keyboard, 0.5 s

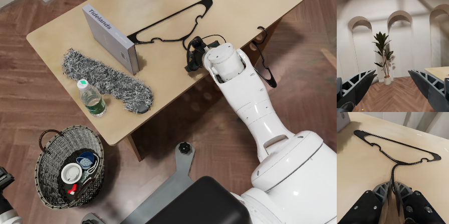R 84 802 593, -33 68 65, 75 -22 62, 6. L -509 627 120, -68 -8 73, 72 12 68, 79. Camera 809, 0 92 39, 100 0 0

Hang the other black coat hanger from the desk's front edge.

R> d13 r32 s6 x6
